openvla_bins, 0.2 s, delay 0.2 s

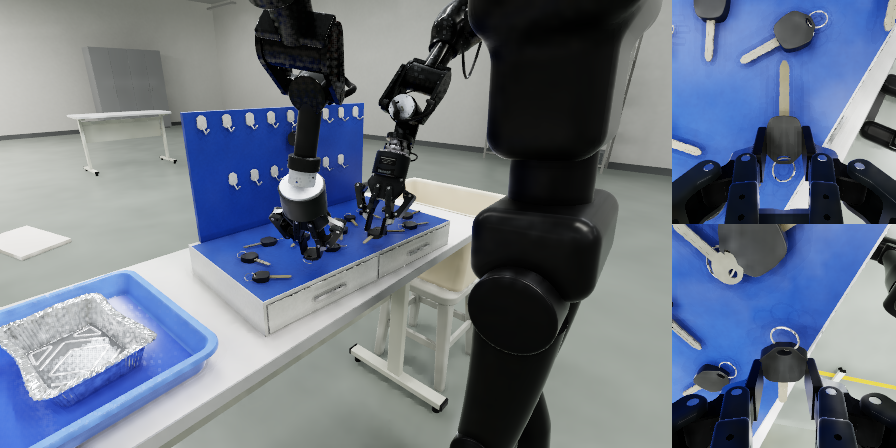R 86 9 794, -24 97 4, 87 23 -43, 33. L -45 48 691, 5 67 74, 95 19 -24, 29. Camera 410, 0 -93 -36

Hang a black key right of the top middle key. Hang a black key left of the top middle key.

125 121 130 133 105 126 53 126 120 131 131 143 146 44
